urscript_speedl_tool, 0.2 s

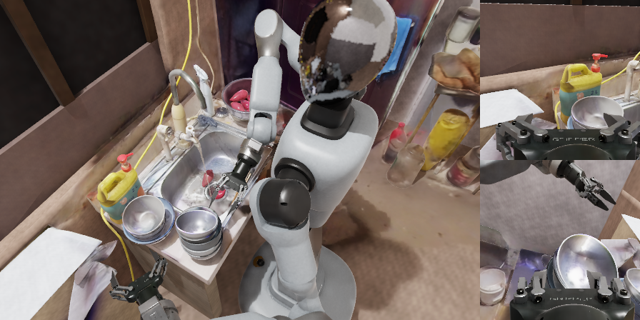R -73 847 493, -49 41 -77, -87 -27 41, 58. L -296 797 317, -56 28 78, 81 1 58, 102. Camera 1039, -1 77 64, 100 1 0

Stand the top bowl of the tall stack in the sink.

speedl(in_tool([0.064, -0.011, 0.028, -0.11, 0.16, 0.09]), a=5) # right
rq_move(108) # right
speedl(in_tool([0.000, 0.000, 0.000, 0.00, 0.00, 0.00]), a=5) # left
rq_move(0) # left
